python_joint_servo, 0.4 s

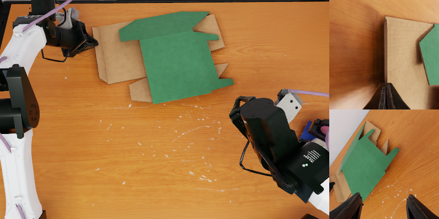R joints 36 59 45 -29 24 73, 283 -179 183, 78 7 -63, -44 -65 -62, 49. L joints 3 146 122 -42 37 -22, 574 229 23, 34 -58 -74, 16 -74 66, 2. Camera -7 -6 850, 40 2 -92, 0 -100 -2
right.servo_j([0.634, 1.034, 0.777, -0.504, 0.425, 1.281])
right.gripper.move(0.049)
left.servo_j([0.049, 2.546, 2.126, -0.735, 0.649, -0.387])
left.gripper.move(0.002)

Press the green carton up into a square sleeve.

right.servo_j([0.780, 1.184, 0.762, -0.302, 0.431, 1.473])
right.gripper.move(0.050)
left.servo_j([0.066, 2.333, 1.749, -0.529, 0.586, -0.477])
left.gripper.move(0.000)
